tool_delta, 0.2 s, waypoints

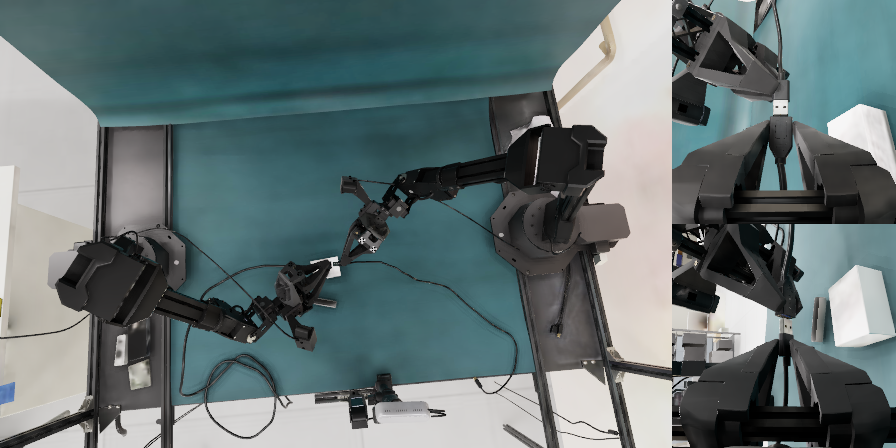R 13 902 125, -65 34 -68, -1 89 45, 7. L -33 908 101, 75 24 62, 6 90 -43, 16. Camera 1007, -1 98 22, 100 1 0

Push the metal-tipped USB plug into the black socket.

R499499502500500500493 L500500500500500500484
